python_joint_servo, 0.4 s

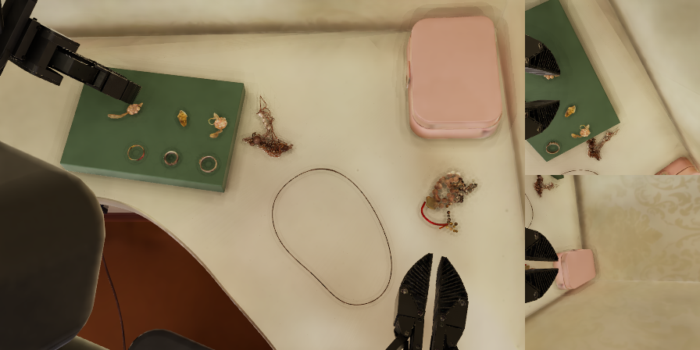R joints 73 -9 -6 -147 -9 -5 5, 257 -220 200, 95 16 -28, 16 -99 -2, 8. L joints -12 51 -10 -109 101 76 29, 381 215 87, 25 -44 -87, -29 -89 36, 29. Camera 68 -185 870, 31 22 -93, 38 -92 -9
right.servo_j([1.280, -0.152, -0.103, -2.573, -0.150, -0.086, 0.087])
right.gripper.move(0.008)
left.servo_j([-0.217, 0.885, -0.174, -1.894, 1.763, 1.331, 0.513])
left.gripper.move(0.029)

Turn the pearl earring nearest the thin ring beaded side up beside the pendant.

right.gripper.move(0.007)
left.servo_j([-0.487, 1.029, -0.593, -2.107, 1.034, 1.327, -0.148])
